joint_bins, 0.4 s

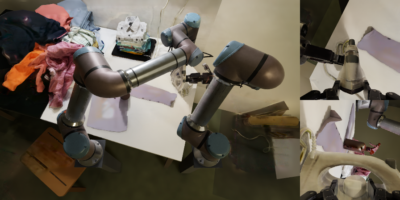R joints 54 -62 114 -64 -34 -94, 465 -242 109, 5 99 -11, -23 12 97, 56. L joints 31 -55 59 -94 -90 -67, 494 -213 227, 0 0 -100, -15 99 0, 44. Camera -192 -32 1053, 47 2 -88, 0 -100 -2

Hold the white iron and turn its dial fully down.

128 128 128 128 128 129 163 128 128 128 128 128 128 12
